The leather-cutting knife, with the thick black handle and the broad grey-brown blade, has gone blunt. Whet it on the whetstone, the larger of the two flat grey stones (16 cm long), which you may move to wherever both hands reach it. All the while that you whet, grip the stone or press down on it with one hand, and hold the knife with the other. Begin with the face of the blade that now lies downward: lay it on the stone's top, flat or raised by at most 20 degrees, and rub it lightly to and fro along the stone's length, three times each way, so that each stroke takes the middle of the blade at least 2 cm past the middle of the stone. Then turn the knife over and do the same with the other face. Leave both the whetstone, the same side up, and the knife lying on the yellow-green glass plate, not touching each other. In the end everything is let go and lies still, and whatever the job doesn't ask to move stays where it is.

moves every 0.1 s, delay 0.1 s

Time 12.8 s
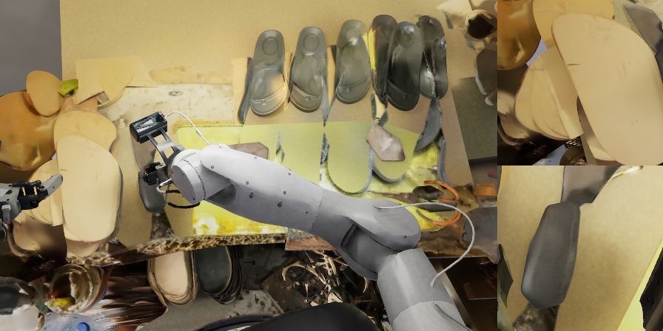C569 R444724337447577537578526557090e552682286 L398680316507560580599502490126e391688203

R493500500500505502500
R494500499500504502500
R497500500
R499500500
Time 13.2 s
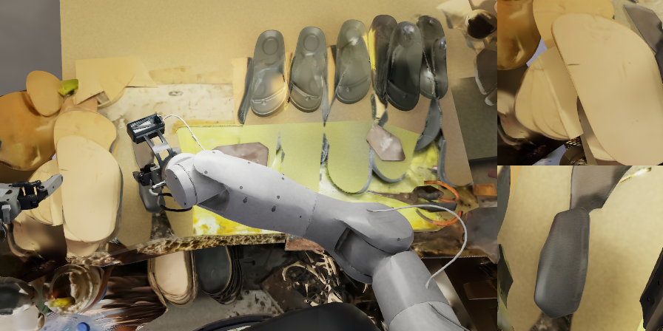C569 R442724336448576539580528552090e550684285 L398680316507560580599502490126e391688203

hold
hold
R499498501
R499498501
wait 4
R495507500498501497478
R490514500497501493478
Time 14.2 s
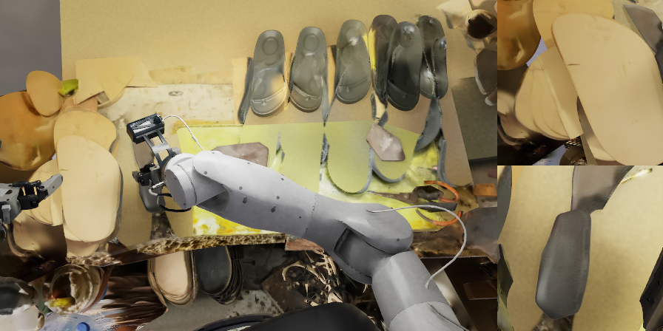C569 R441725336448576539581528552086e548683285 L398680316507560580599502490126e391688203

R488517499497501490486
R489516500497502490500
R491517501497502490500
R494517501498501491500
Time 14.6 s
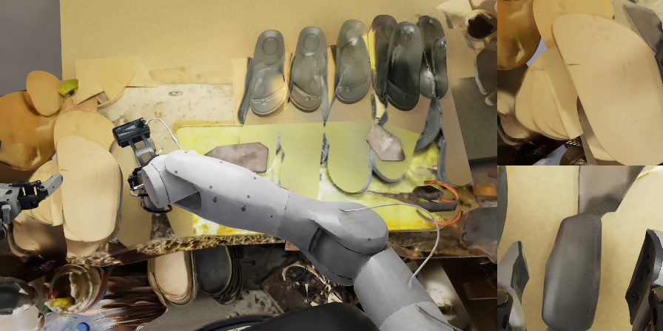C569 R436731336459583536584520550068e537679284 L398680316507560580599502490126e391688203

R498511501499501494500
R500510501499501494500
R500510501500500494500
R500510501500500495500
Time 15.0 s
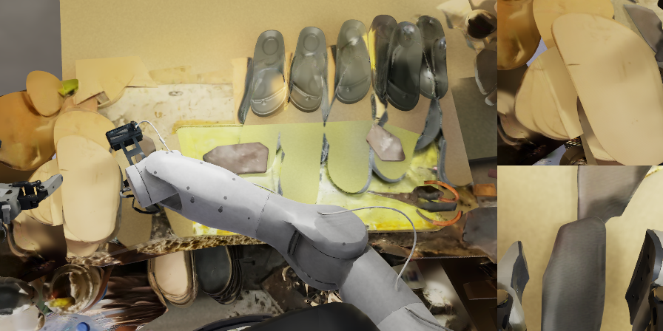C569 R435736336467587535586513549068e529676282 L398680316507560580599502490126e391688203

R501509501500500496500
R501505501
R501504500500500497500
R501505501500500496500
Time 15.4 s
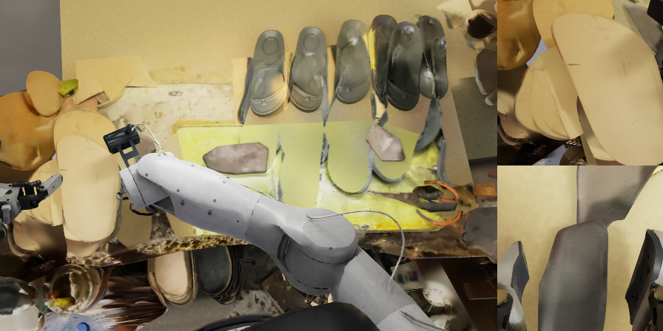C569 R434739336471589536587509549068e525674280 L398680316507560580599502490126e391688203

R500504500
R501504501
R502504501500500498500
R501504500
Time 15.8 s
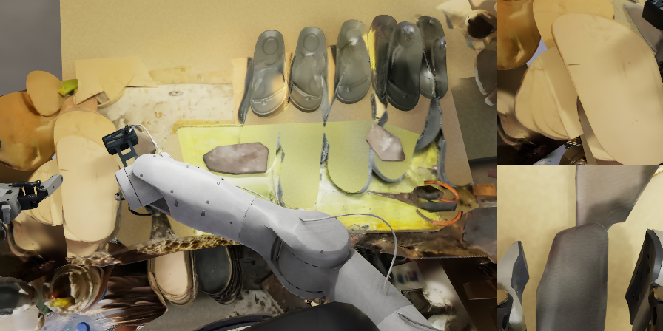C569 R434741336473590536587506549068e522673278 L398680316507560580599502490126e391688203

R501503500500500498500
R501501501500500499460
R501500500500500499460
R501501500500500499460
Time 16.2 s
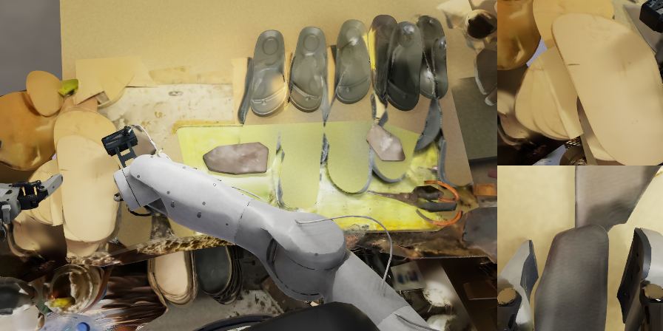C569 R434741336475590536587505549050e520673277 L398680316507560580599502490126e391688203

R501501500500500500460
R501501500500500500460
R501501500500501500460
hold
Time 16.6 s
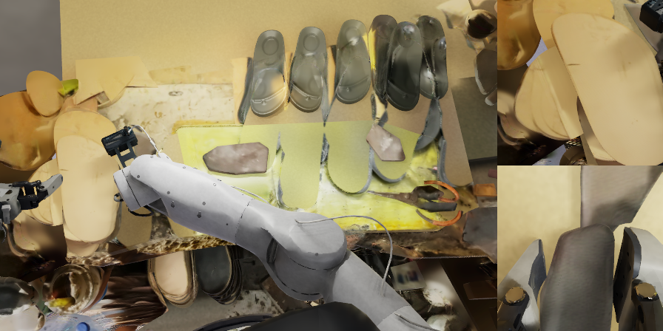C569 R434741336475590536587505549045e521673278 L398680316507560580599502490126e391688203

hold
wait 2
R503493500
R505484500
R513475500 L508503503497500497462e489489501
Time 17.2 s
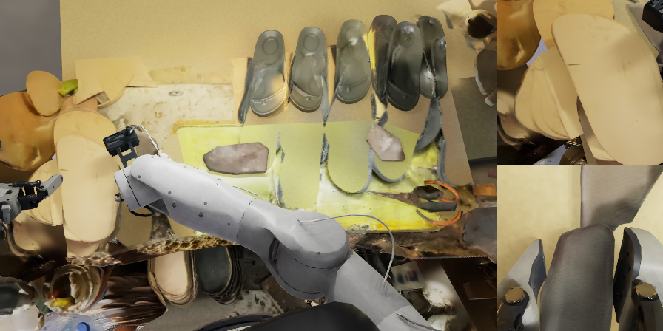C569 R436740336476590535588505548045e523673279 L398680316507560580599502490126e391687203

R521472498501500500490 L517507506495501494462e485484506
R516481499 L512506505496501497473
R514485497 L518509507494501495492
R521486495500500499490 L527512510491502491500
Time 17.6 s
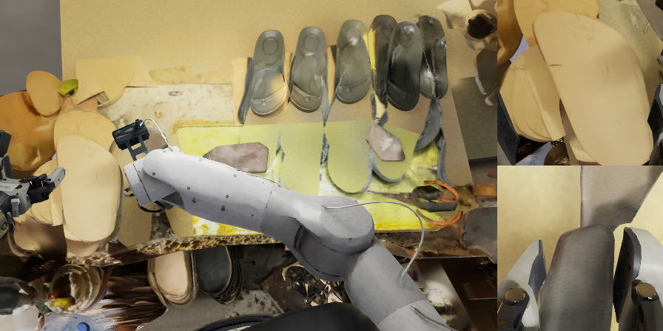C569 R443733335477591535588504547045e533672285 L403682318512563577599495489089e387684205

R523487498 L527511511492502491500e490487519
R522488497501500500490 L528510512492501490500e490485519
R526490495501501500490 L528513511490502491500
R523492497e524504504 L526512510492502492500
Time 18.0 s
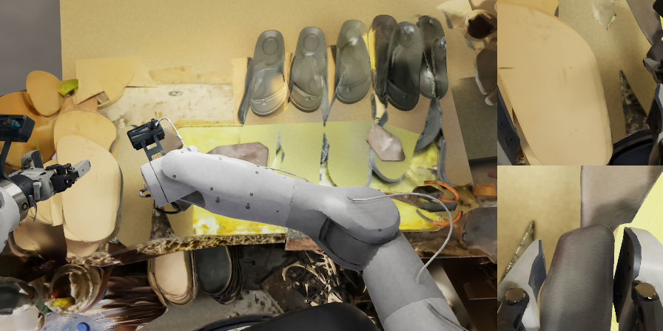C569 R453729333478591535589503546045e543673289 L414687323523569568597479489089e385680214

R522493496500500499490e523504503 L527510511492501491500
R525495493 L531512512491502489500e501493524
R524496496500501500490 L528510511492502491500e498490520
R524497496 L524513510491501493500
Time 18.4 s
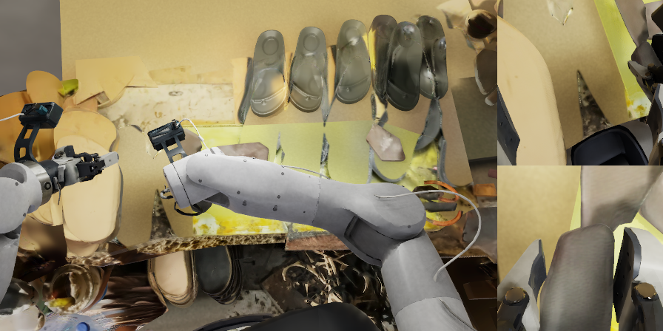C569 R464728332480592535589502545045e554674291 L426691328535573559593464490089e387680223

R526497495501501500490 L530514511491502490500
R525498496 L528513510492502490500
R523497495500501499490 L526515510492501491500e506496518
R525497495 L528518511491501491500e506495519
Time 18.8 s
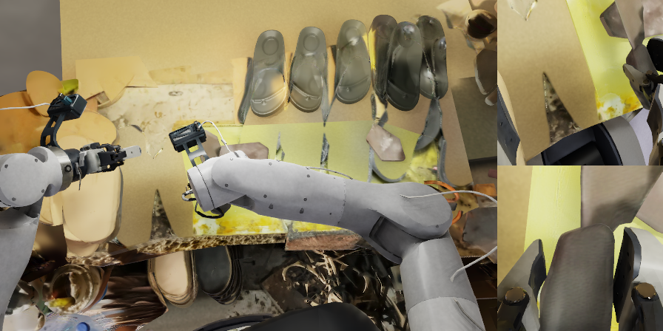C569 R474728331482592536590502543045e564674291 L436696332546573550587450493089e391681232

R524496497 L525520510491501492500
R525497496500501500490 L527520511491501491500
R525497495 L528521511491502490500
R525497495500501499490e523497496 L529522510491502490500
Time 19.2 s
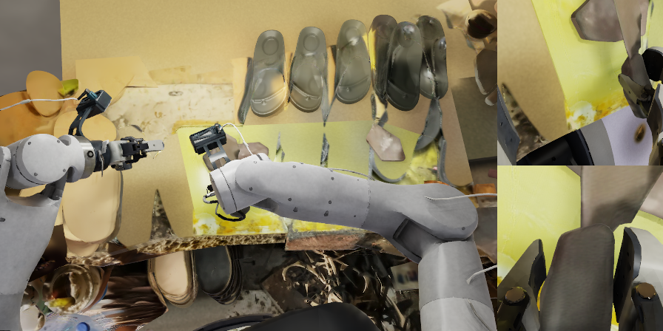C569 R485728329483592536591501542045e573674290 L447703337557572540579439498089e396681239

R524497495 L528523510491501491500e515500518
R524496496501501499490 L528523510491501491500e515498519
R524496497 L524522510492502492500
R514497497 L517514506495501495500
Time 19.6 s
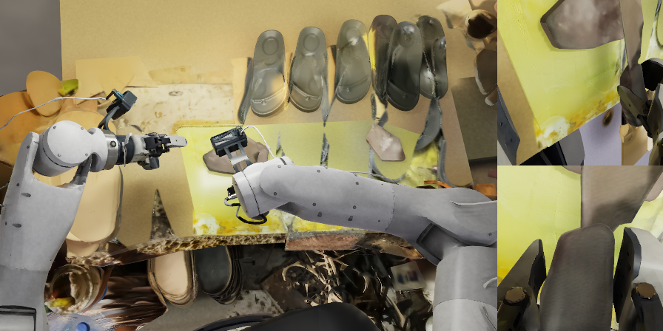C569 R495727328486592536592499540045e582673288 L458712341567567531570428504089e402682246

R504498499 L513511505496500496500
R499498499 L514510506496500495500
R499497500 L514511505495501495500
R499497500 L511509504496501496500e506494510
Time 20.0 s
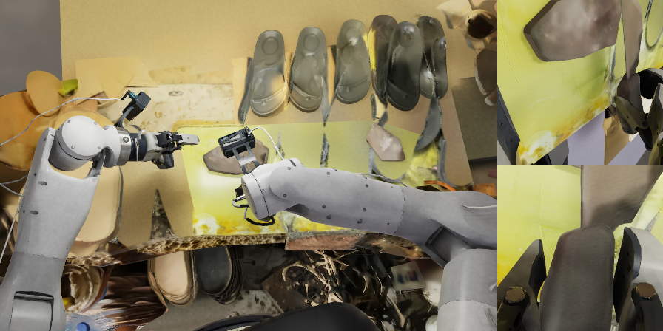C569 R498727328486592536592499540045e585673287 L463717344572564526564424508089e408683251

R498497500 L508506503497500497500e502494508
R498498500 L505507502
R499498500 L505505502499500499500
L506504502498501498500
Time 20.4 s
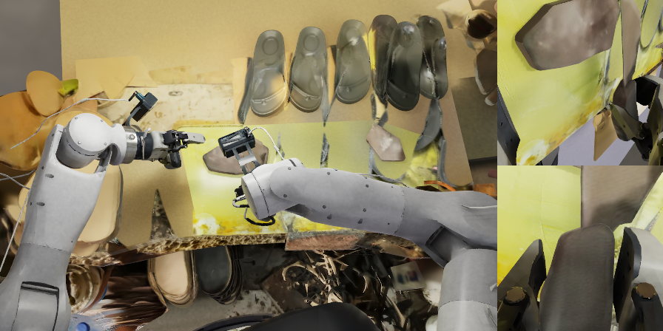C569 R498727327485592536592499540045e585673287 L466719345575562524561422511089e410681254

L505504502
L505504502499501499500
L505503501499501498500
L503502500
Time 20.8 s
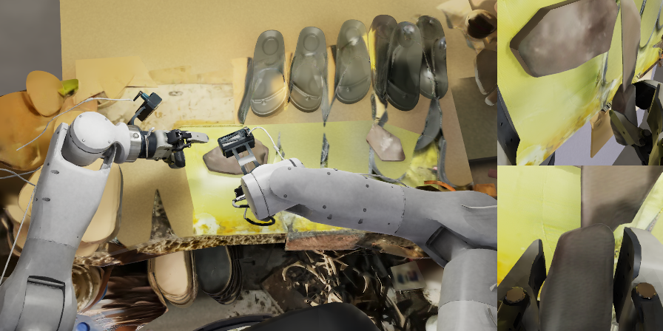C569 R498727327485592536592499540045e585673287 L468721346576561522560421511089e412681255

hold
Le497497501
Le497497501
L498502500
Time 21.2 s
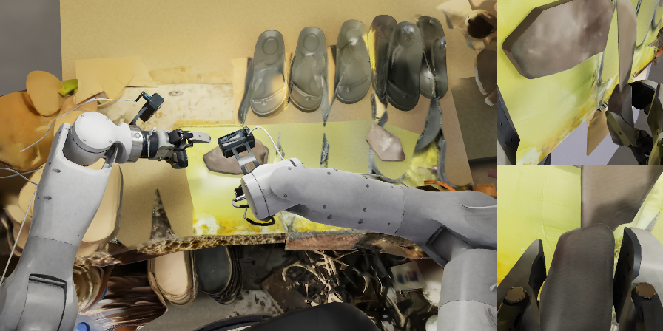C569 R498727327485592536592499540045e585673287 L469721346577560521559420512089e412681256

L499501501
hold
hold
hold
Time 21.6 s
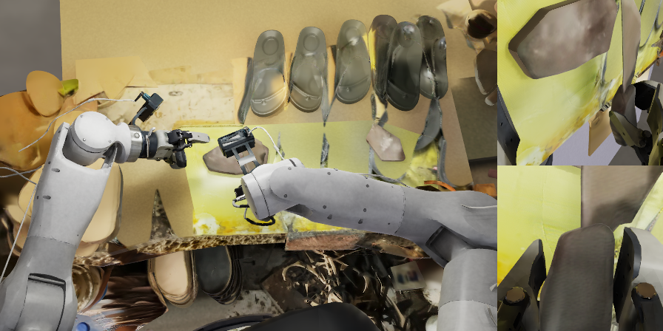C569 R498727327485592536592499540045e585673287 L469721346577560521559420512089e412680256

hold
hold
hold
hold
R500502500 L502506501500500501460
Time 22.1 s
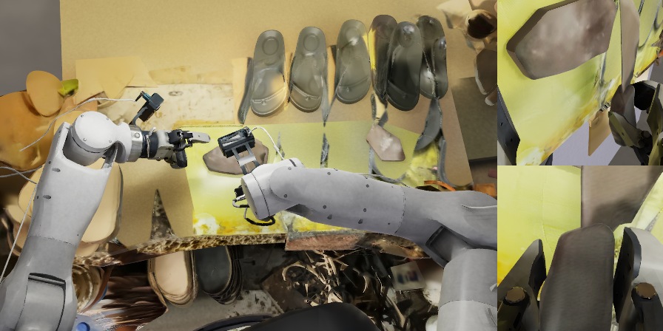C569 R498727327485592536592499540045e585673287 L469721346577560521559420512089e412680256

R500503500 L504511502500500501460
R500506500 L507516501499500500460
R500508500 L508518502499500500460
R500509500 L508519502500500500460
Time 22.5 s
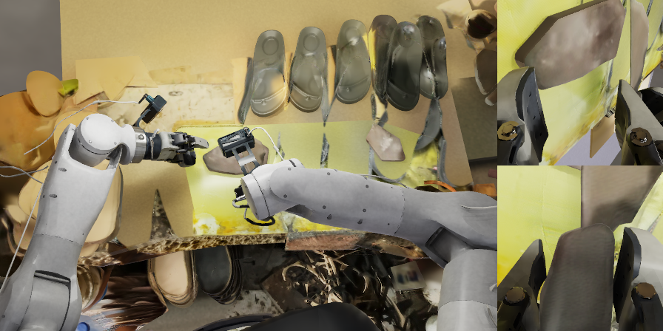C569 R498728328485592536592499540045e585674287 L470726347577561522559421512039e414680257

R500509499e500498501 L507517502500500500468
R500507499e500496502 L504511501499500500485
R502506501 L503509501
R502506501 L503509501
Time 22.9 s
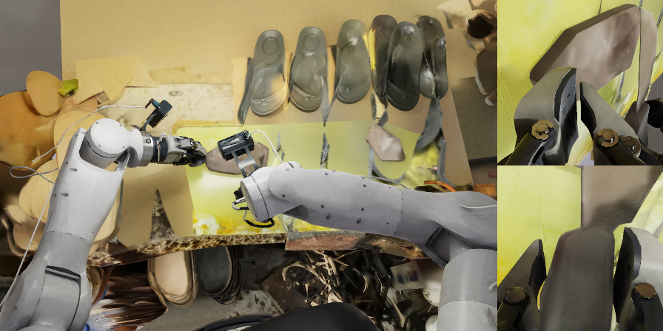C569 R497730328485592536592499540045e585674287 L472732348577561522559421512000e417681259

R501506499 L503509499
R501507499 L502508499
R501507499 L502507500
R501506499 L502505499
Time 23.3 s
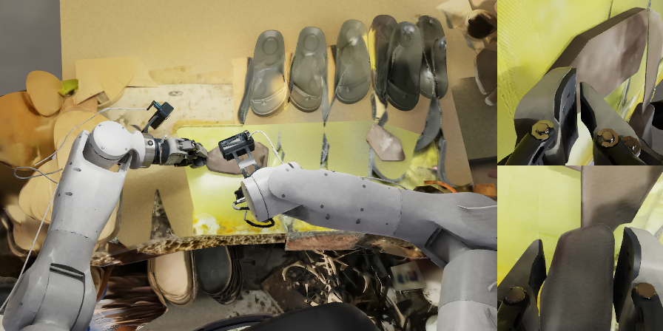C569 R498732328485592536592499540045e585674287 L472735348577561522559421512000e419681259

R501506499 L502503500
R501506500 L502504500
R501507499498501499490 L502504499
R501507499 L501504499
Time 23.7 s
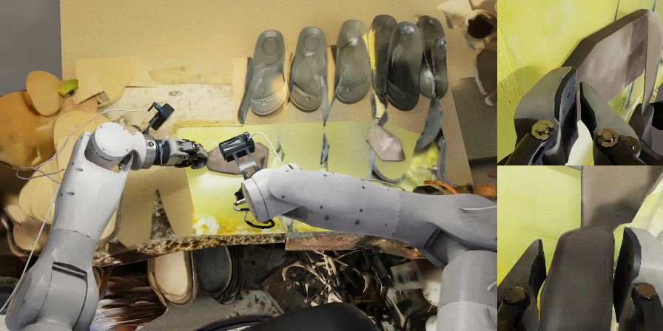C569 R498734328485592536592499540045e585675286 L472736348577560522559420512000e420681260

R500506498496500499490 L501504499
R500505498495500498490 L501504499
R500502500497500499490 L501504499
L501504498
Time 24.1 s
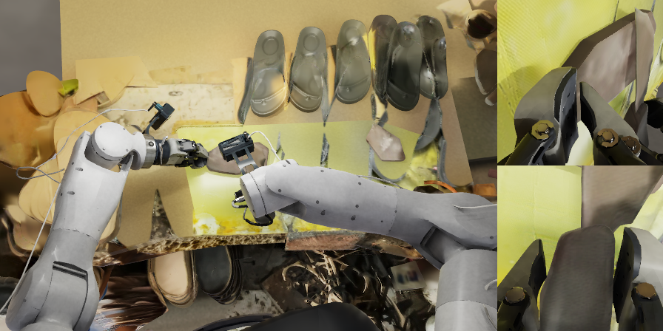C569 R498735328487594532592500540045e584675287 L472736349577560522559420512000e420681260

L501504498
L501504498
L501504498
L501504498
L501504498
L501504498
L501504498
L501504498
R495501499 L501505498
R490501499499500499490 L501506498
R477501498 L501506498
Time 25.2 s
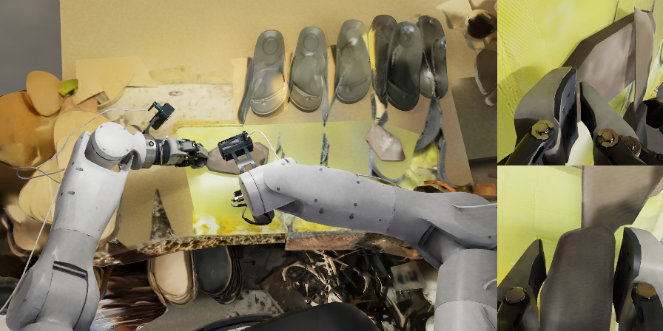C569 R497736327487594531592500539045e582675287 L472736349577560522559420512000e420681260

R468500499 L501506498
R463501498499500500490 L501505498
R463501498 L501505498
R478501498 L501506498
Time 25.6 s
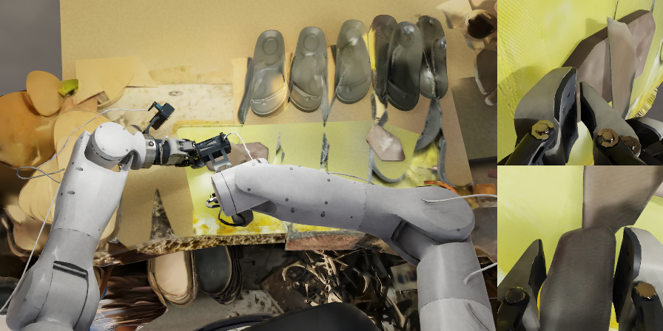C569 R485736327488595530592500539045e571676290 L472736349577560522559420512000e420680260

R488501497499500500490 L501506498
R492501499498500499490 L501505498
R499501499 L501505498
R508500498 L501506498
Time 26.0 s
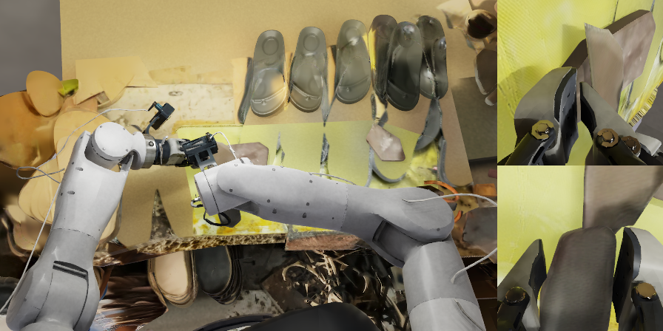C569 R479736327488595529592499539044e565677290 L472736349577560522559420512000e420680260

R523500499498500499490e521491501 L501506498
R534499501e530490500 L501505498
R527499503 L501505498
R525499502 L501506498
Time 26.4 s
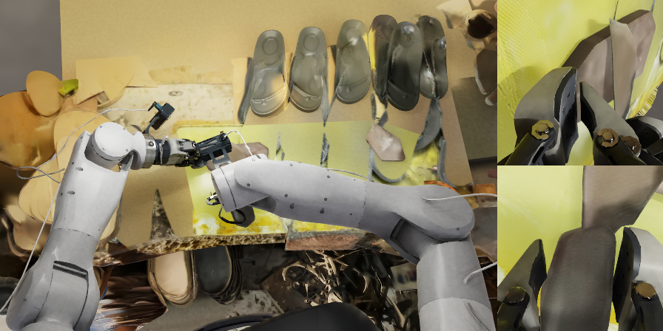C569 R488736327489596527592500539044e573675290 L472736349577560522559420512000e420680260

R529498500499499500490 L501506498
R524498502 L501505498
R513498501 L501505498
R508498499e508490501 L501506498
